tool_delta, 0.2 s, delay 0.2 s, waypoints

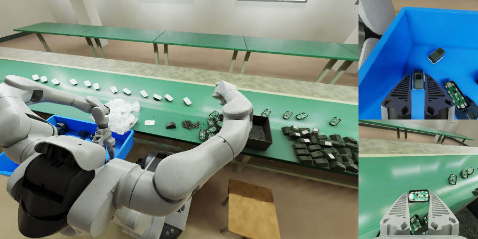R 394 670 804, 50 72 48, 81 -19 -56, 72. L -453 839 444, -2 89 -45, -100 0 3, 44. Camera 751, 0 71 70, 100 -1 0

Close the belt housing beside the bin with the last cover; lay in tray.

R510483470519497503490 L517499463500500500501
